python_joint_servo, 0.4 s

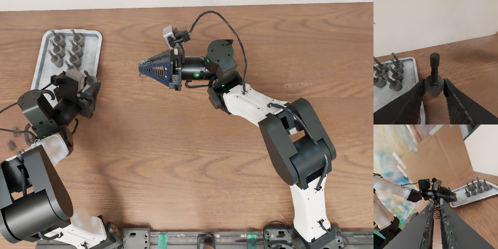R joints 30 125 79 56 -60 39, 397 143 239, 0 100 7, 86 4 -50, 15. L joints 25 100 39 33 47 20, 418 309 125, 86 -41 -31, -43 -90 0, 26. Camera 24 24 895, 33 3 -94, -1 -100 -3
right.servo_j([0.527, 2.188, 1.381, 0.974, -1.053, 0.676])
right.gripper.move(0.015)
left.servo_j([0.431, 1.747, 0.689, 0.585, 0.826, 0.348])
left.gripper.move(0.026)

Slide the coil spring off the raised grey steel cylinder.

right.servo_j([0.590, 2.229, 1.302, 1.028, -0.858, 1.217])
right.gripper.move(0.009)
left.servo_j([0.526, 2.020, 0.914, 0.762, 0.503, 0.162])
left.gripper.move(0.016)
